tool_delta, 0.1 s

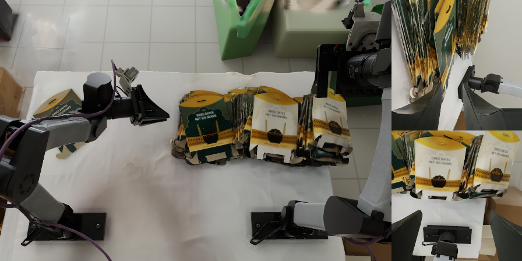R 312 573 307, -3 87 49, 100 1 4, 87. L -80 791 333, 91 32 27, 35 -93 -6, 25. Camera 898, 2 94 34, 100 -2 0

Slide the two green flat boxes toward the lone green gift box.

R500500500 L502505505500503500501
